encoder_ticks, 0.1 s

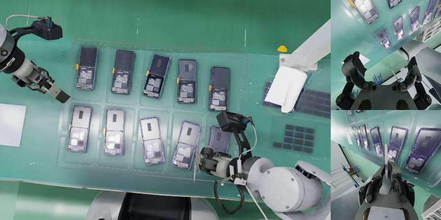R joints -28 -19 3 -135 32 33 22, 249 -71 90, 13 64 -76, 10 -77 -63, 7. L joints 1 -20 1 -94 -24 -1 -84, 341 301 152, -24 -38 -89, -31 -85 44, 119. Camera 234 11 847, 15 3 -99, 17 -98 0
1730,1826,2086,512,2408,2423,2303,7,2054,1819,2058,975,1776,2031,1091,119

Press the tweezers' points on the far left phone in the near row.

1724,1863,2136,511,2482,2490,2313,0,2055,1819,2058,974,1776,2030,1091,120
